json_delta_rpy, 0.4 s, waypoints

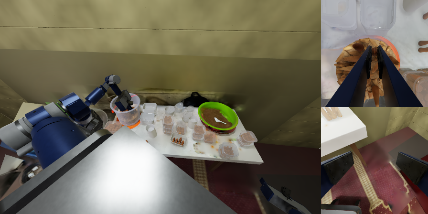R 569 -379 24, 72 3 -69, 3 -100 -2, 86. L 430 594 98, 13 -32 -94, -82 -57 8, 10. Base. Head 38 45. Camera 103 37 768, 55 44 -71, 62 -79 -1

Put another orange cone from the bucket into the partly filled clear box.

{"right": {"position": {"x": 0.1, "y": 0.2, "z": 0.0}, "rotation": {"roll": 0.0, "pitch": 0.1, "yaw": 0.1}}, "left": {"position": {"x": -0.7, "y": -1.2, "z": 17.6}, "rotation": {"roll": -0.2, "pitch": 0.2, "yaw": 0.0}, "grip": 0.07}, "head": {"pan": -0.1, "tilt": 0.0}}
